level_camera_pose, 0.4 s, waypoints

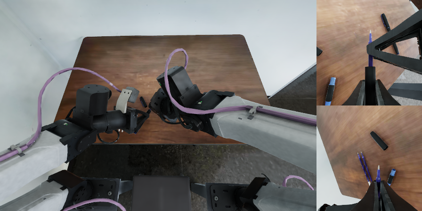R -26 448 221, -52 76 40, 68 65 -34, 4. L -60 455 188, 71 60 37, 70 -54 -47, 12. Camera 555, -2 90 44, 100 3 0
R494612305448576540568565466004 L485614297571560537570446453012

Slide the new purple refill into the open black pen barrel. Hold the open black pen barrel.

R493612305447575539568565466036 L485614297572560536569446452000
